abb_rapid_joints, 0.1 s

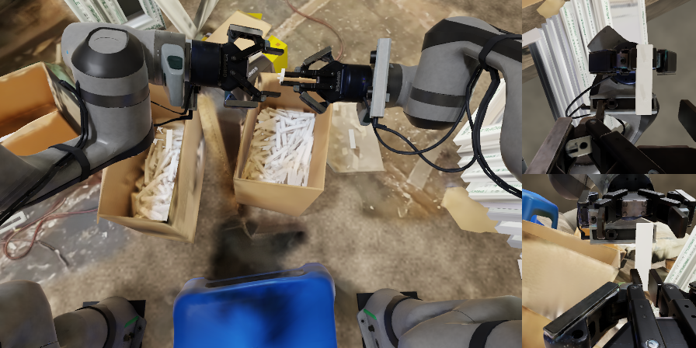R joints 16 -1 -11 -134 97 97 22, 499 -85 397, 8 100 2, 90 -8 42, 14. L joints -68 -4 40 -122 -90 123 141, 478 -66 442, 2 -97 -24, 91 -8 41, 74. Camera 127 -17 907, 31 -2 -95, -3 -100 1
T_ROB_R: MoveAbsJ [16.4,-0.5,-11.3,-133.7,97.2,96.8,21.5], vmax, fine, tool0;
T_ROB_R: g_MoveTo 14.1;
T_ROB_L: MoveAbsJ [-67.8,-4.0,39.9,-122.0,-89.7,122.8,141.1], vmax, fine, tool0;
T_ROB_L: g_MoveTo 74.1;

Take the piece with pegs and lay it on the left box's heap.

T_ROB_R: MoveAbsJ [16.4,-0.1,-11.4,-133.0,97.1,96.5,21.6], vmax, fine, tool0;
T_ROB_R: g_MoveTo 0.0;
T_ROB_L: MoveAbsJ [-67.7,-2.8,39.6,-121.3,-90.4,123.5,141.5], vmax, fine, tool0;
T_ROB_L: g_MoveTo 74.4;
